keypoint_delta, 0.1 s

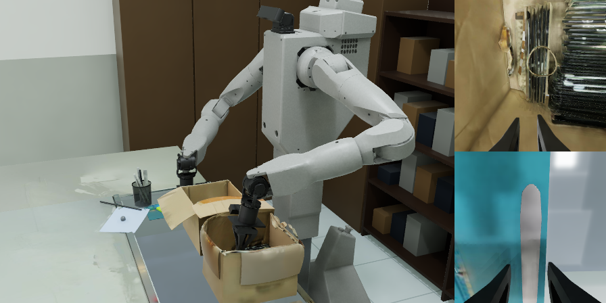R -172 952 1905, -1 100 -1, 32 -1 -95, 33. L 42 807 1345, -20 98 -7, 92 21 34, 16. Camera 974, 0 34 94, 100 0 0

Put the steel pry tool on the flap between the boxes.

R502505501501501504504501496 L500500500504501501496499498
